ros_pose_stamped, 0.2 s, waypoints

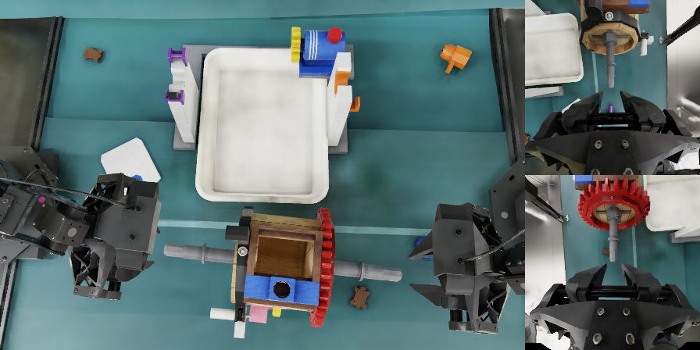R -105 -204 143, 1 53 -85, 100 -7 -3, 34. L -82 165 151, -3 -46 -89, -100 7 0, 37. Camera -176 0 785, 30 2 -95, 3 -100 -1
right_pose: {position: {x: -0.1055, y: -0.2037, z: 0.1433}, orientation: {x: -0.705, y: -0.654, z: -0.188, w: 0.198}}
right_gripper: {position: 0.0337}
left_pose: {position: {x: -0.0825, y: 0.1653, z: 0.1512}, orientation: {x: 0.662, y: -0.710, z: 0.163, w: 0.175}}
left_gripper: {position: 0.0372}

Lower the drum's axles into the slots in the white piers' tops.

right_pose: {position: {x: -0.1055, y: -0.2038, z: 0.1433}, orientation: {x: -0.705, y: -0.654, z: -0.188, w: 0.198}}
right_gripper: {position: 0.0347}
left_pose: {position: {x: -0.0828, y: 0.1639, z: 0.1532}, orientation: {x: 0.661, y: -0.710, z: 0.165, w: 0.178}}
left_gripper: {position: 0.0379}
